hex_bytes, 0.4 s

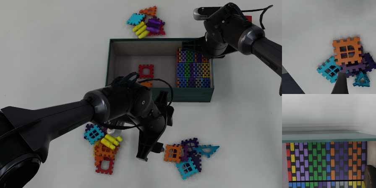R 130 779 456, 1 97 23, 100 0 -5, 2. L -10 755 219, 25 97 -8, 34 -1 94, 61. Camera 856, -8 91 40, 100 8 0

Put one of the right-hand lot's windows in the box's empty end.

800800800800800800FFF7E27339607D07F977B604
